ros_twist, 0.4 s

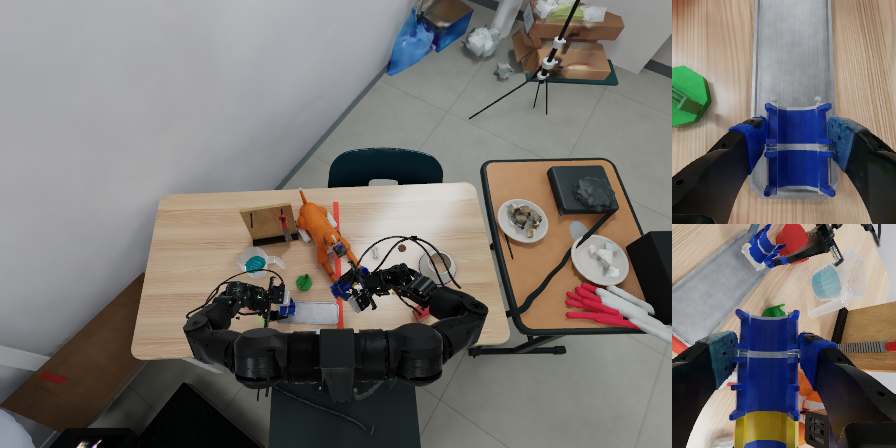R 232 -3 157, 2 84 -54, 62 42 66, 38. L 209 150 49, -4 -69 -72, -100 6 -1, 38. Camera -122 -6 1276, 46 1 -89, -2 -100 -1

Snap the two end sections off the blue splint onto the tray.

right_twist: {linear: {x: 0.031, y: -0.021, z: 0.010}, angular: {x: 0.36, y: -0.44, z: 0.42}}
right_gripper: {position: 0.000}
left_twist: {linear: {x: -0.001, y: -0.004, z: 0.000}, angular: {x: -0.01, y: 0.00, z: -0.01}}
left_gripper: {position: 0.000}
